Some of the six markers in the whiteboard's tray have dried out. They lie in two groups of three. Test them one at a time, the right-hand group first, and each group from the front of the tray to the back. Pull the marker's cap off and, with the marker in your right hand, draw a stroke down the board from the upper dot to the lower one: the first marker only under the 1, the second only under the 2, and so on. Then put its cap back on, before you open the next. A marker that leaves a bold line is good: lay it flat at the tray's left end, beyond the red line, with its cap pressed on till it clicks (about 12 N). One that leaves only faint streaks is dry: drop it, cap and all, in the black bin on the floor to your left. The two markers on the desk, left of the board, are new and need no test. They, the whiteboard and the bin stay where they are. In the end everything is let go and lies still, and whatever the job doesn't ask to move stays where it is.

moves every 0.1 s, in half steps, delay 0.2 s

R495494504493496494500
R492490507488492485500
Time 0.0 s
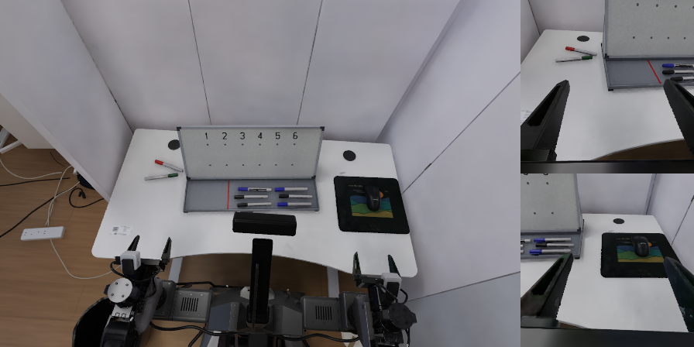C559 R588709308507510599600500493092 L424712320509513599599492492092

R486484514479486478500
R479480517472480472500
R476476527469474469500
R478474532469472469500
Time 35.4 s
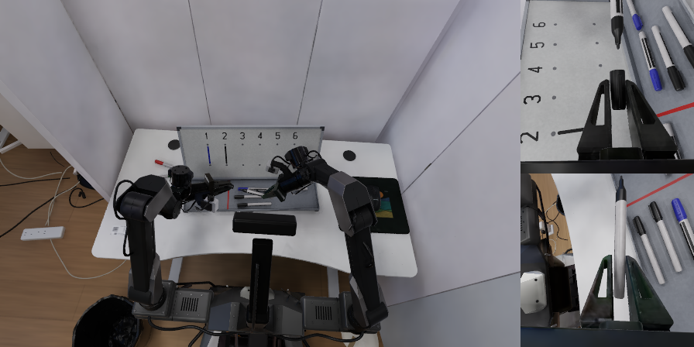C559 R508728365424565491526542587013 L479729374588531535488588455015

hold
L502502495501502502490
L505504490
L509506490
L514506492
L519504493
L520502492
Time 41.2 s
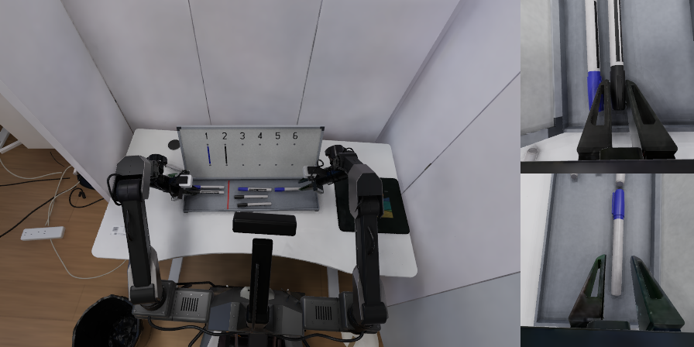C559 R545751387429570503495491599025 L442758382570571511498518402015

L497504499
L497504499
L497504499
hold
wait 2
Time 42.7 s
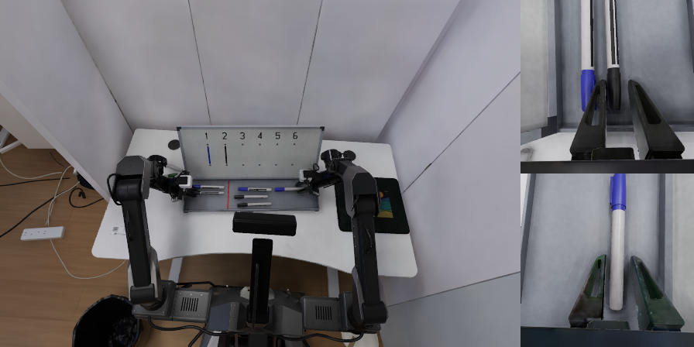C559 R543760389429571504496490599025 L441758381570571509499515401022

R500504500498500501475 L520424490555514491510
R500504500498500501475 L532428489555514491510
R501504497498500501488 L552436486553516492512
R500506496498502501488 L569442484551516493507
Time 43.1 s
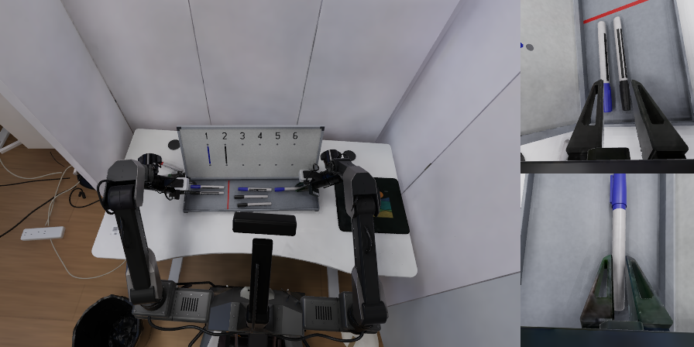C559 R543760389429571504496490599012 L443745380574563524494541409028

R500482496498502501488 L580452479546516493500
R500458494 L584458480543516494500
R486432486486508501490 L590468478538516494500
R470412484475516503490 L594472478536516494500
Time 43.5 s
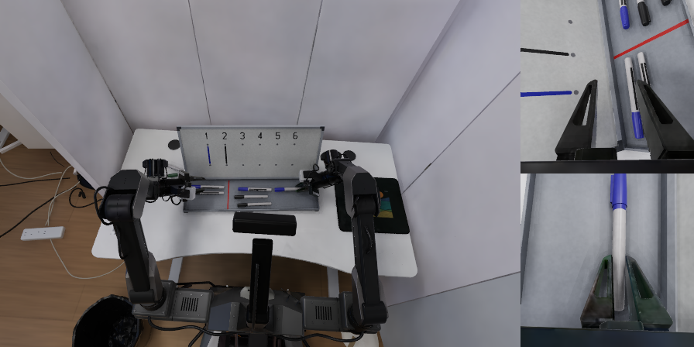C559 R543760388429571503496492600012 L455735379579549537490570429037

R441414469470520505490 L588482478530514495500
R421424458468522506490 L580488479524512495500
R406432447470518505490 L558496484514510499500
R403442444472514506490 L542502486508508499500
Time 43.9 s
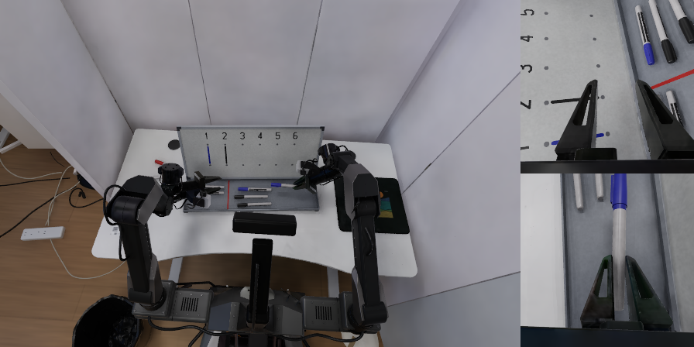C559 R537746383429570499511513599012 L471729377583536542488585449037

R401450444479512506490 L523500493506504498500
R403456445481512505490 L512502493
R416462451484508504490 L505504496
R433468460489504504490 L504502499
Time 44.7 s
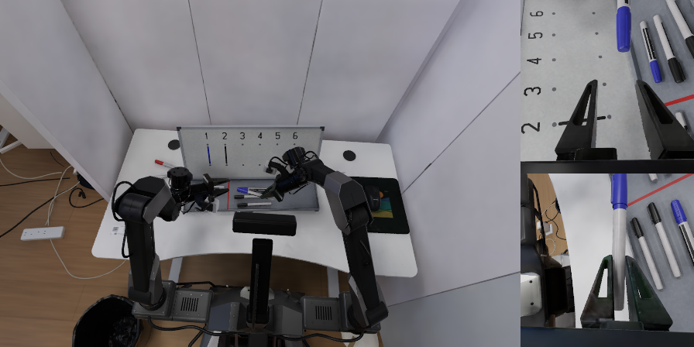C559 R506731366424564490525542587012 L477729375585533541488589455037

R500494500
R500494500
R500494500
R498494501
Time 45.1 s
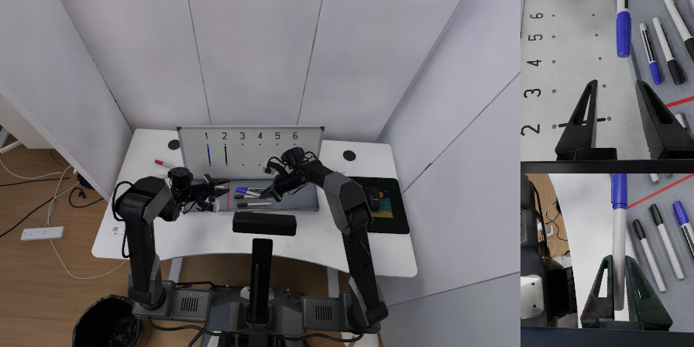C559 R505731365424565491526543587012 L477729375585533541488588455037

R498496501
hold
hold
hold
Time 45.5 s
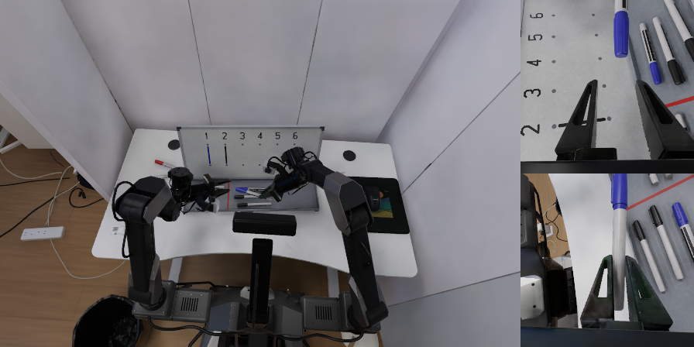C559 R505730365424564491526542587012 L477729375585533541488588455037

L534504489499500503500
L570508477
L573504472500506500500
L553504475500508500500
L526502490500504500487
L511498496500502500487
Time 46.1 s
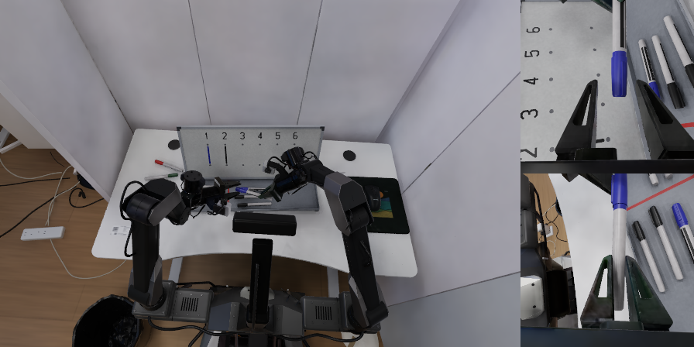C559 R505730365424564491526542587012 L487730372585534541487588455037

L504498499500500500469
L501498502502500499475
L500500500500500500485
L500500500500500500485
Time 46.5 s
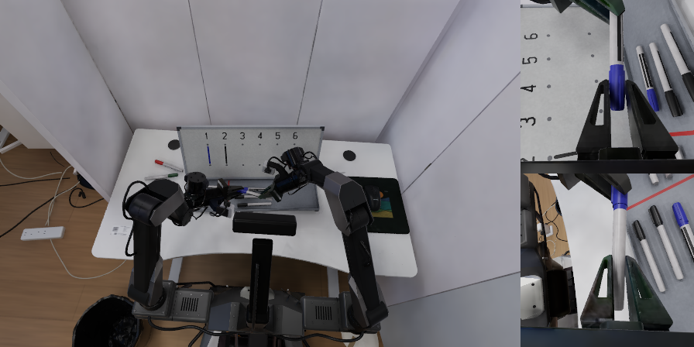C559 R505730365424564491526542587012 L490730371585534540486588454015

L500498500500500500485
R508500499 L493498503
R516500496 L484500504
R519500495 L477500507
R524500495 L466502513
R525502497 L454504520501494502490
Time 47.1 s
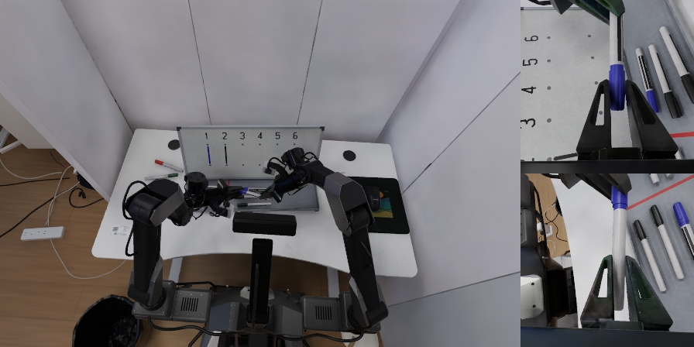C559 R505730365424564491525542587012 L490730370586533538486588454015

R529504497 L442508527500490504490
R531502507483520505490 L423504534498486505490
R512494515472534517490 L432488523501494502490
R505490519471538520490 L439482520
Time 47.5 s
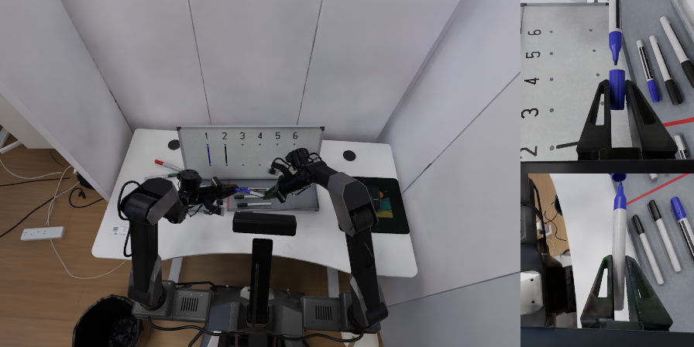C559 R509730365423563492527544586012 L483730372586534538486588454015

R504490522471538520490 L449480518
R496486523472538522490 L464486512
R492486523472538522490 L474490510
R485482523472538522490 L485494506
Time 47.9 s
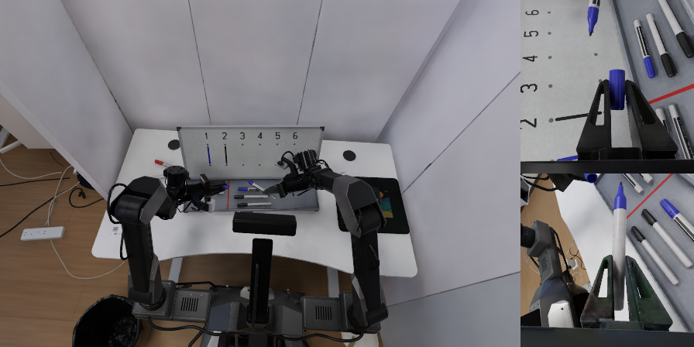C559 R509727369414551503541566564012 L473729374585535539486587453015

R482482524471538520490 L493496505
R476478527473536519490 L496496501
R472476526474536521490 L496496501
R467474530474538521490 L496496501
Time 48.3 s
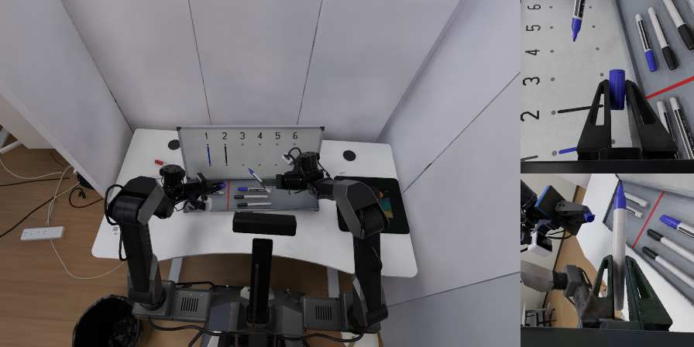C559 R506723375410539518543584533012 L471728375585535540486587453015

R463474532473536519490 L496498501
R458472536474536521490
R457472538474536521490
R459476533481528516490
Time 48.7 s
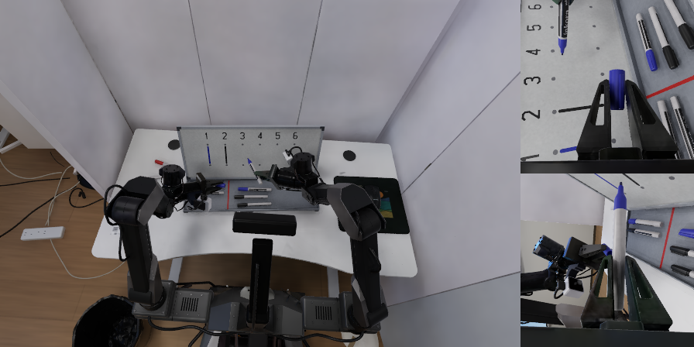C559 R501718381412533534537593505012 L471728375585535540486587454015

R463478527484522513490
R476486522490514506490
R483494517496504501490
R492500512
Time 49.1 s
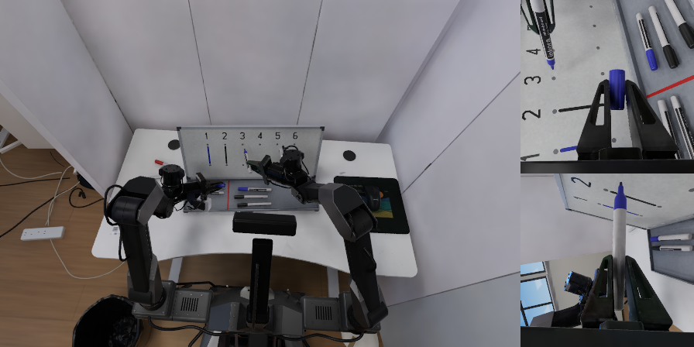C559 R493712389418529549522596482012 L471728375585535540486588454015

R498506505
R500506500
R500506500
R500506500
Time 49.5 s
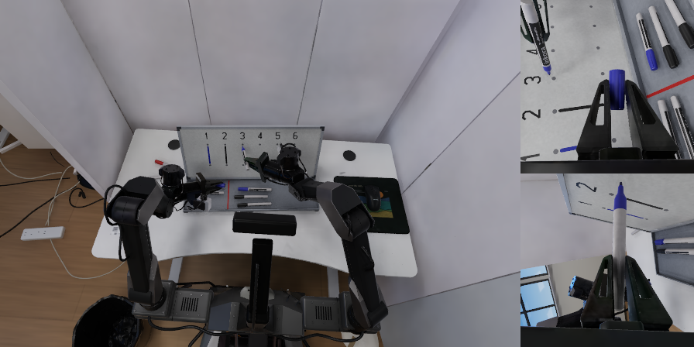C559 R491711391418528550522596481012 L471728375585535540486588454015

R500506500
R500504500
hold
hold
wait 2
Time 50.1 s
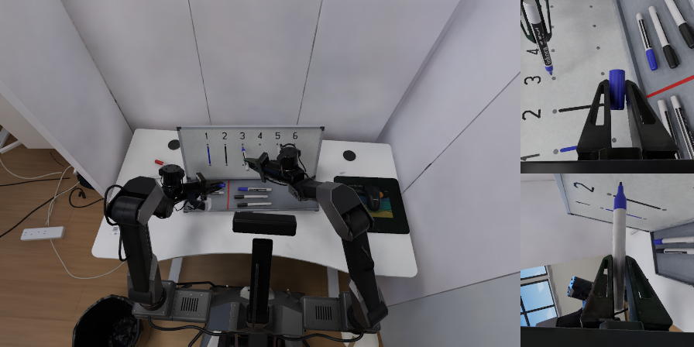C559 R492712391418529550522596480012 L471728375585535540486588454015

R500506511
R500510522
R501512525
R503510525
R503510512
R501512502
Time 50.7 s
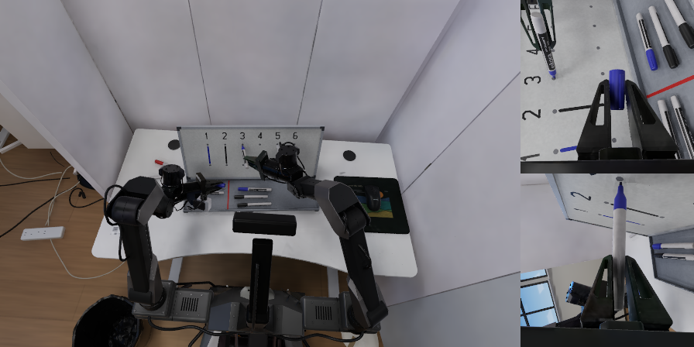C559 R491714394419529550522595480012 L471728375585535540486588454015

R503534490
R503552486
R502570478
R503576475
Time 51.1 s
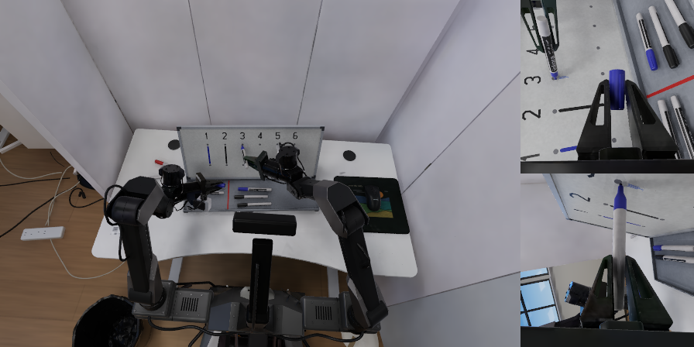C559 R491716394418527550520596482012 L471728375585535540486588454015

R503578475
R503576475
R503566480
R503558481
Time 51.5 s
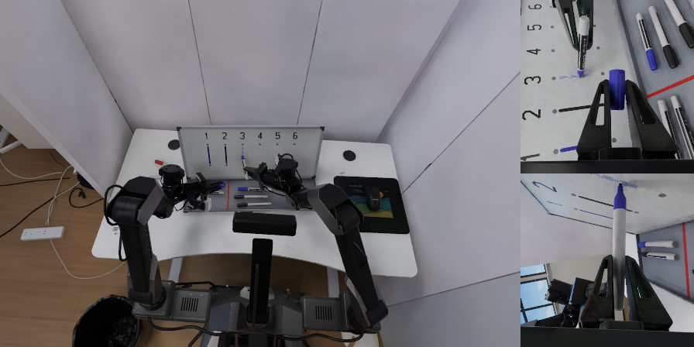C559 R491727390418527550520596482012 L471728375585535540486588454015

R504538488
R505524491
R505502479
R504488462
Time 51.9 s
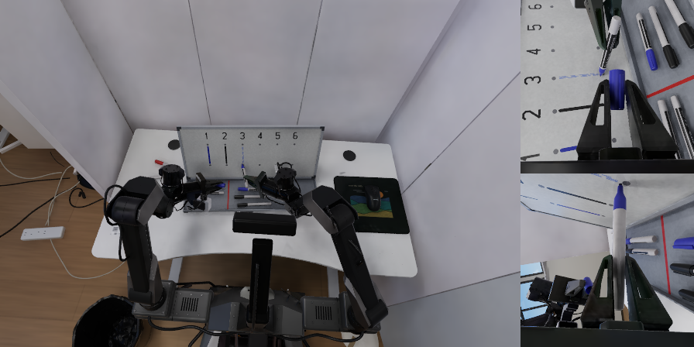C559 R491736387418528549521596481012 L471728375585535540486588454015

R511484453512484493490
R517482450526466485490
R530492462529464480490
R537496473529464480490
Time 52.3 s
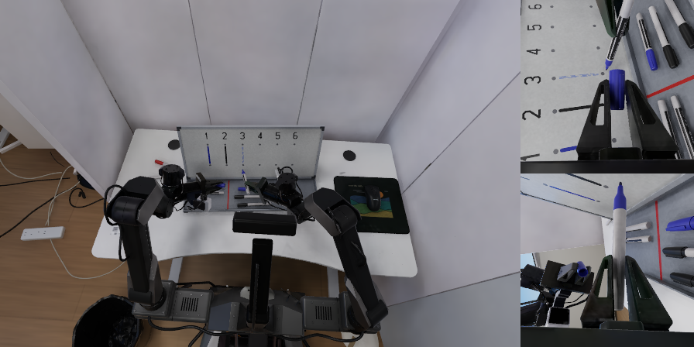C559 R492736379416530545527596489012 L471728375585535540486588454015

R534492478529462480490
R535490480527464481490
R531484486527464481490
R529480486529462480490
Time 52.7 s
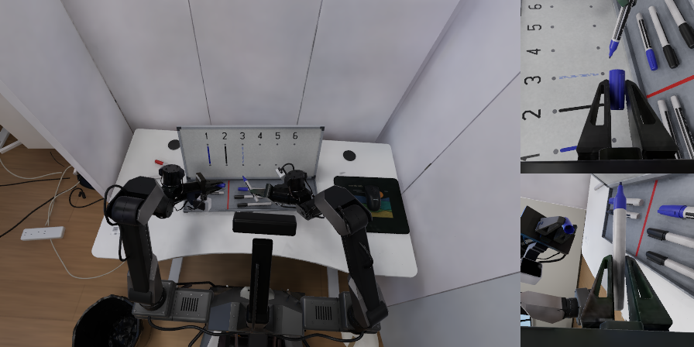C559 R498737372410536527541589519012 L471728375585535540486588454015

R524480491529462482490
R522480491529464482490
R517480493529464480490
R512478493529462480490
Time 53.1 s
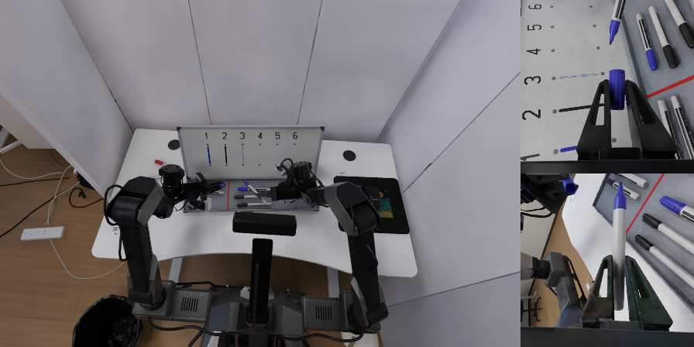C559 R504735368411545510544575550012 L471728375585535540486588454015

R506478493528462483490 L525504497499504496490
R502484493527464481490 L549508494498508494490
R495490493521470483490 L550512491498510494490
R491490493516476487490 L537518490496510495490
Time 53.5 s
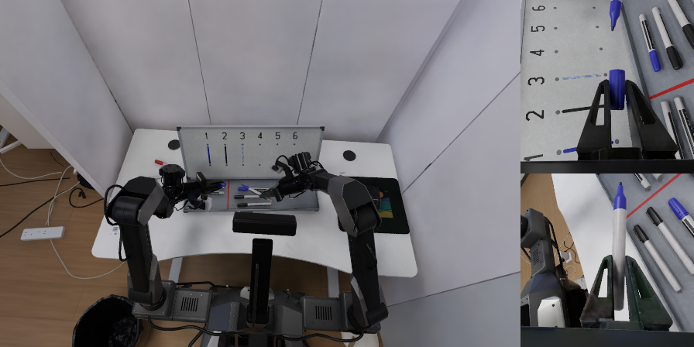C559 R506731366418556496535555576012 L473727375586533540487588455015

R492494497512484493490 L519514493497504497490
R493496498509490494490 L509508496
R497498499503494497490 L505504496
R497498497 L503504497
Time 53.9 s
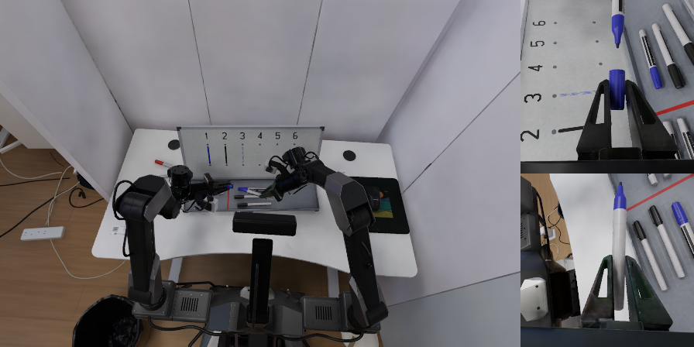C559 R505730366424564492527544586012 L478729375588531536487589455015

L503504497
L504502499
L504502499
hold
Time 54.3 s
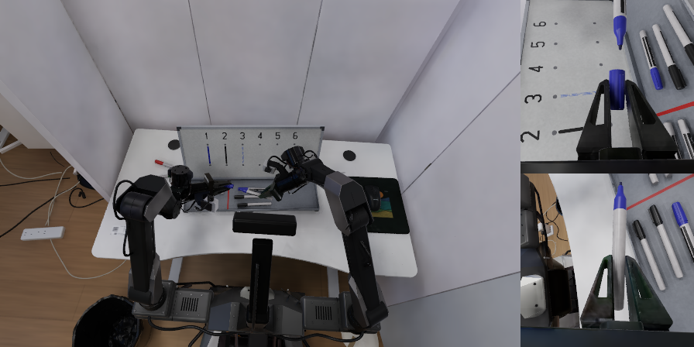C559 R505730365424565491526543587012 L478729375588531536488589455015

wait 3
L503502497
L503504492
L508506493
L510506494
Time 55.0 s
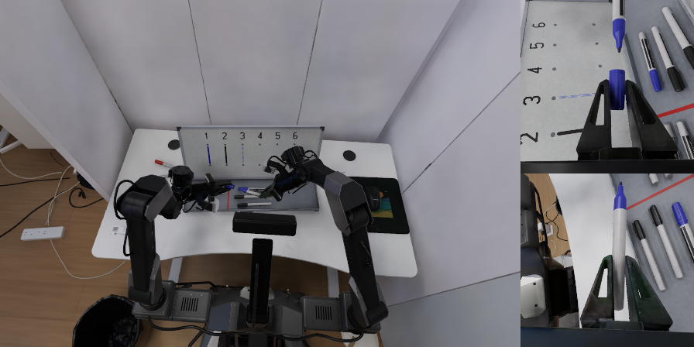C559 R505730365424565491526542587012 L479729374588531535488588455015

L517506493
L519504493
L529500491
L535498491
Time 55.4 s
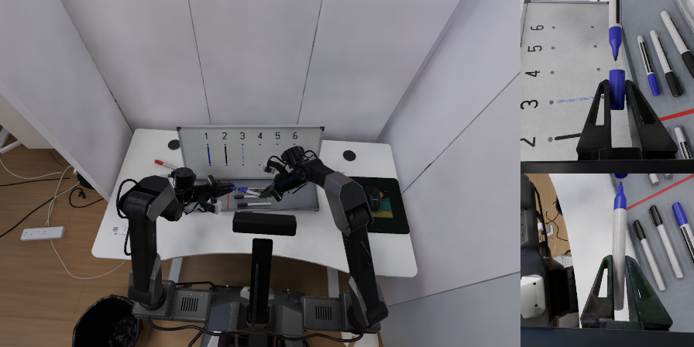C559 R505730365424565491526542587012 L481730373588531536488588455015

R496498500 L539496489
R492498501 L539496489
R487500505 L534500493
R481500507 L529500491
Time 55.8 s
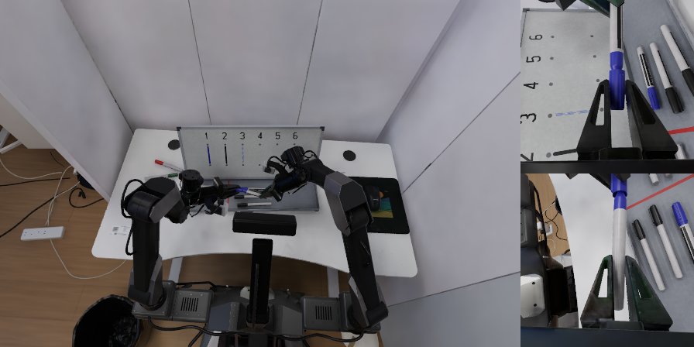C559 R505730365425565491526542587012 L487730371588531535488588454015

R478498504 L528498489
R474494504 L533494485503508497490
R475494501506496504490 L531492481503510497490
R474492499507496506490 L529490480503512497490
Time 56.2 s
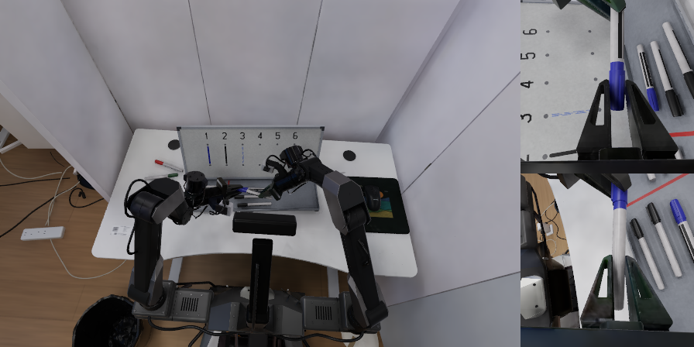C559 R505731366426567491529544585012 L489731372585533540488587453015

R476490499505496507490 L526490479502512495490
R476490499507496506490 L526488479502512495490
R476490499507496506490 L526488479503512497490
R476490499505496507490 L526488479503512497490
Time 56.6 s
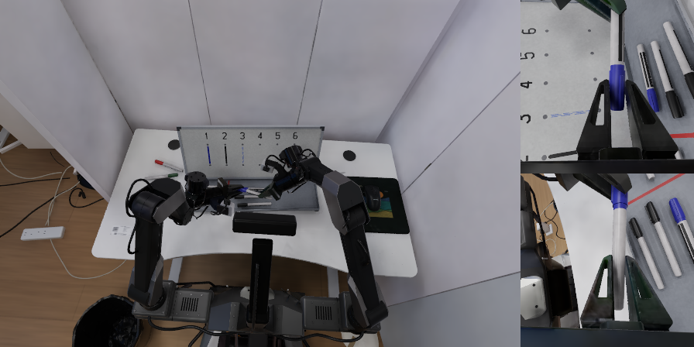C559 R505731367427567491529543585012 L490732373585533541488587453015

R474490499507496506490 L526490479502512495490
R474488499507496506490 L525490482502512495490
R474488499507496506490 L525488482503512497490
R474488499507496506490 L524486480503512497490
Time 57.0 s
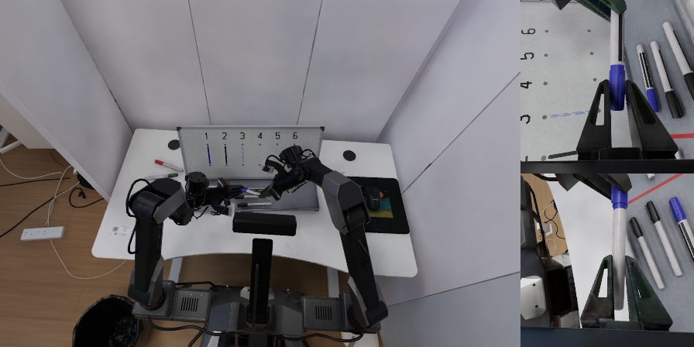C559 R505731367427567491529544585012 L490732372585533541488587453015

R474488499507496508490 L526488479502512495490
R474488499507496508490 L526490479502512495490
R474488499505496507490 L526490479502512495490
R475488501505494507490 L524488480502512495490
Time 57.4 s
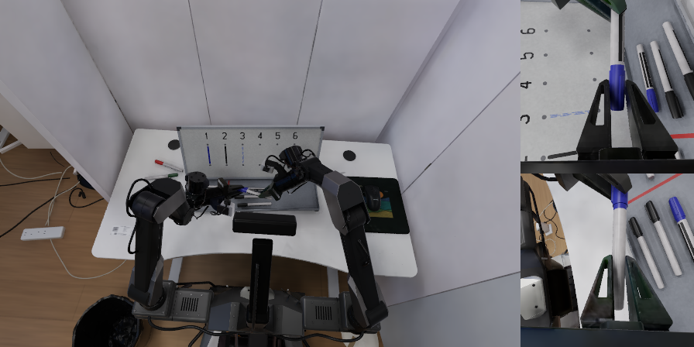C559 R505731366427567491530543585012 L490732372585533541488587453015

R474488499507494508490 L524488480503512497490
R474490499507496508490 L524488480503512497490
R474488499507496508490 L524488480502512495490
R475486501507496508490 L527488481502512495490
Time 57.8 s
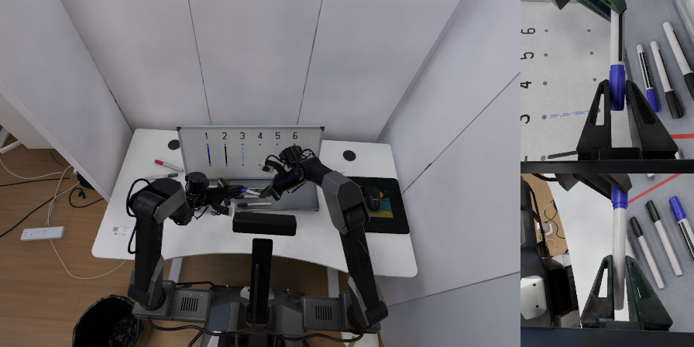C559 R505731366427568491530544585012 L490732372585533541488587452015

R475486501507496508490 L525488482503512497490
R490486495507494508490 L511486485503512497490
R503486492507494508490 L497486488502512495490
R502488495507496506514 L498488490502512495490
R501490502504500505514 L499492498504504499490
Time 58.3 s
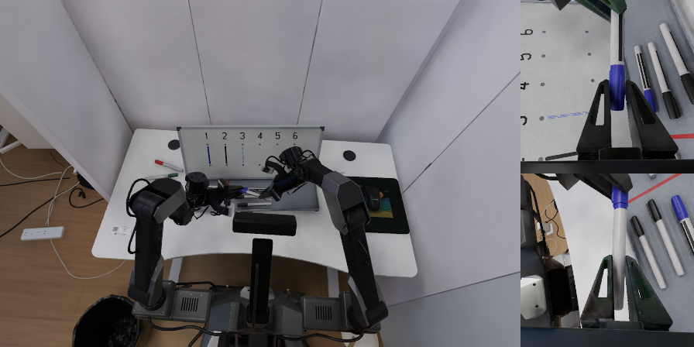C559 R505732366426567490528544585012 L490732371586533538488587452015

R500494504503500501510 L498494501
R501498504 L497496503
L499496503
L499496503
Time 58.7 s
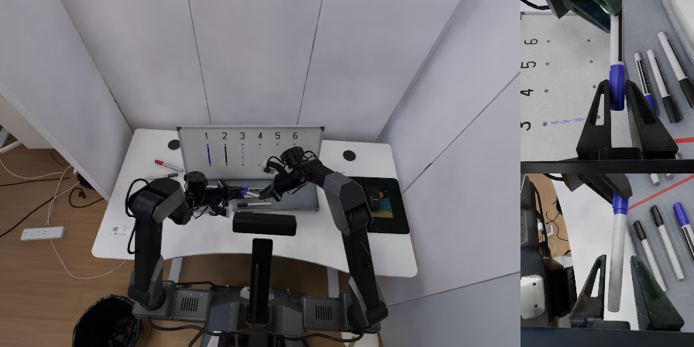C559 R505730365424565491526543587024 L490731370588532535487587453015

R516488502 L487496505
R531478503 L473496508
R533482502 L445500519
R526488501 L422500526
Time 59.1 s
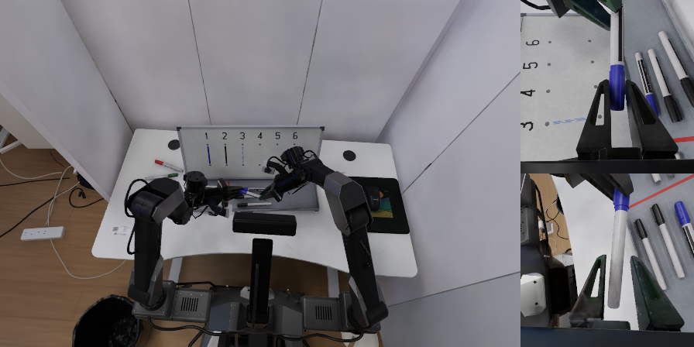C559 R506729365425565490525543587024 L489731370588531535487588454015

R509528512519486499500 L387494529493480498490
R495564526535472497500 L365486527488464496490
R491590527536468494500 L353484515488458496490
R494596522536468492500 L351484505489458498490
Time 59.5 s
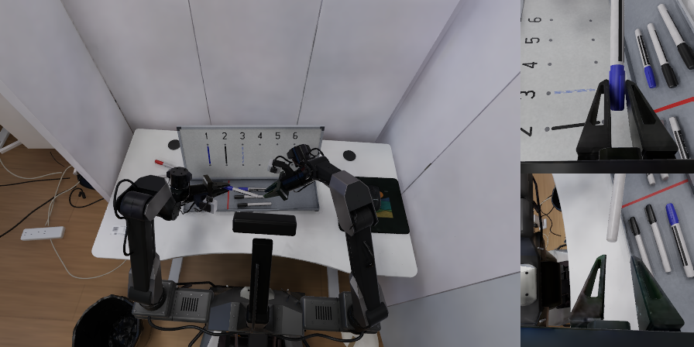C559 R509729367425565492518532593024 L474730374587532539490587451015

R495578515532474494500 L351486494488458496490
R498564507526480496500 L350486486486456497490
R500544500516486498500 L353490476486456497490
R499530498508492499500 L355490469489456498490
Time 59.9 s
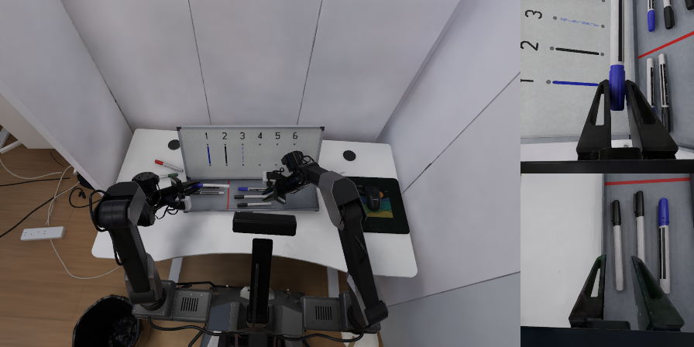C559 R508744371429570494500509600024 L450728375577533555504583444015

R500516500 L355496460489456498490
R500508500 L358498455486456497490
L359500448486456497490
L360500445489456498490
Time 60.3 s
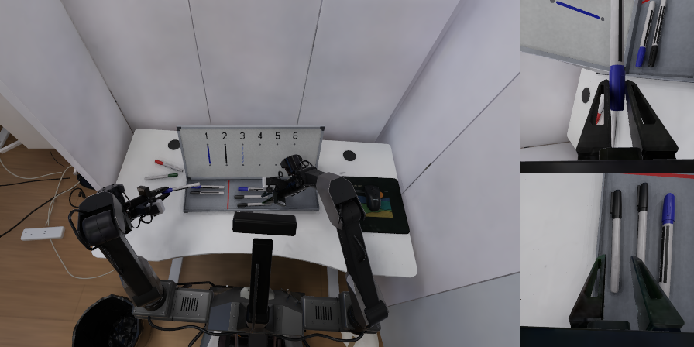C559 R508750371429570495493500600024 L421728367559539571524575438015

L363504436488454496490
L367510430485454495490
L372514421484454493490
L377520415484454493490
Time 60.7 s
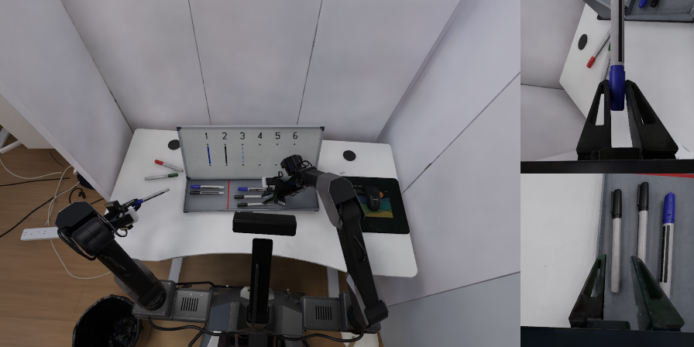C559 R508750371429571495493500600024 L396729355540545580540570441015

L381526409484454491490
L387530403486456491490
L395534397486456492490
L400538393486454492490
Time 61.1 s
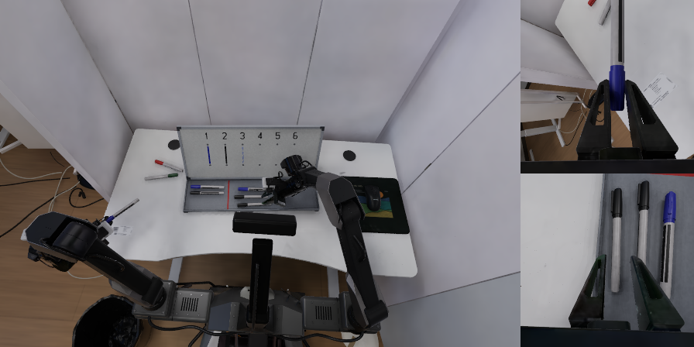C559 R508750371429571495493500600024 L374732339519553583557563447015

L411540387486456492490
L418542384486456492490
L427548380486456492490
L433550378487458494490
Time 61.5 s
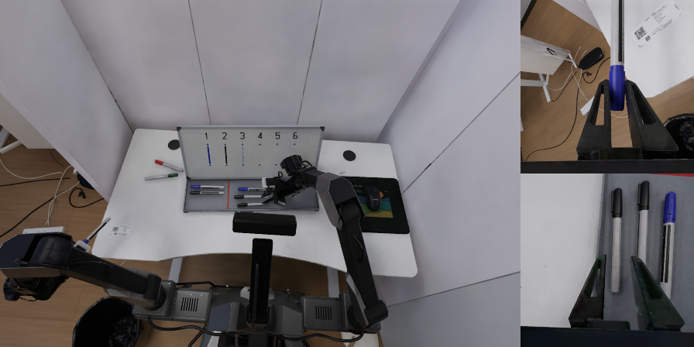C559 R508750371429571495493500600024 L356738319497561579571557459015

L443556376489456494490
L450560373489456494490
L463564373488458492490
L471566372487458494490
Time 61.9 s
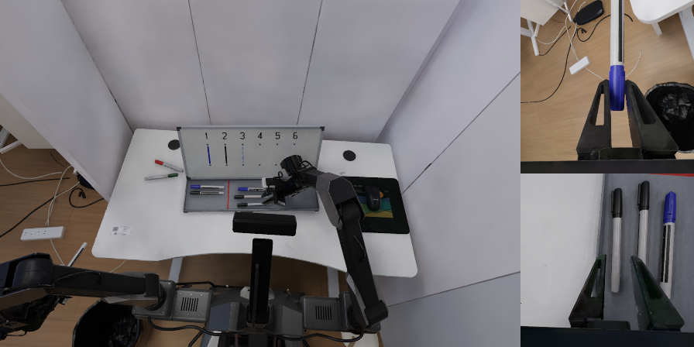C559 R508750371429571495493500600024 L344748297478568570582551475015

L483570375489460494490
L493572378489460494490
L500564397491466495490
L507554418494472496490
